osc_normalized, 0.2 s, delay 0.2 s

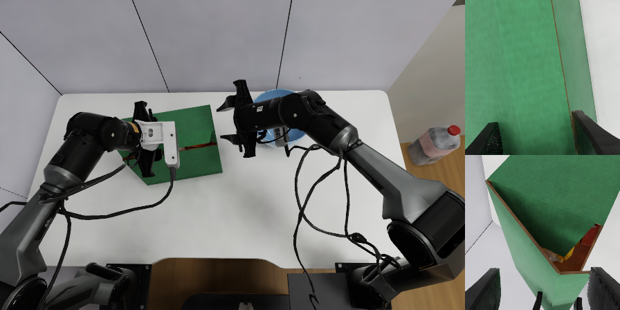R 340 33 284, 29 65 -71, -88 -11 -47, 57. L 310 191 254, 36 -21 -91, -93 -11 -35, 47. Camera 1 -3 862, 41 3 -91, 0 -100 -4

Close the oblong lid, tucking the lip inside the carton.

[0.000, 0.000, 0.000, 0.000, 0.000, 0.000, -0.16, -0.003, -0.002, -0.001, 0.000, 0.000, 0.000, 0.08]
